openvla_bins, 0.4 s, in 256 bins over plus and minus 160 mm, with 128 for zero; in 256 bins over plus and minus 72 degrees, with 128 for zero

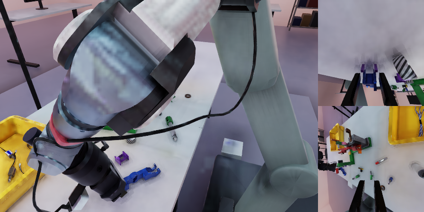R 21 -274 1036, -44 90 8, 32 7 95, 17. L -113 227 596, 37 62 69, -56 -45 70, 39. Camera 538, -1 -84 -54

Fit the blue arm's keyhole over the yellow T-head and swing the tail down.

128 128 128 128 128 128 94 128 123 125 128 128 128 0
